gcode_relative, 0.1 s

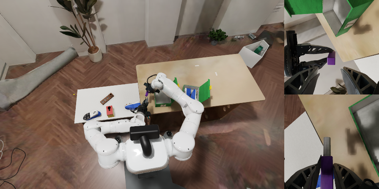R 537 -70 143, 20 32 -92, -42 -82 -38, 20. L 448 -39 171, 90 -31 -31, -13 49 -86, 39. Camera -127 11 1316, 48 -2 -88, -8 -100 -2

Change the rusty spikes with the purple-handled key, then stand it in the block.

T1 G91 G1 X-0.2 Y-0.3 Z0.3 A0.0 B0.0 C0.0 S0.0
T2 G91 G1 X0.0 Y0.0 Z0.0 A0.0 B0.0 C0.0 S39.9
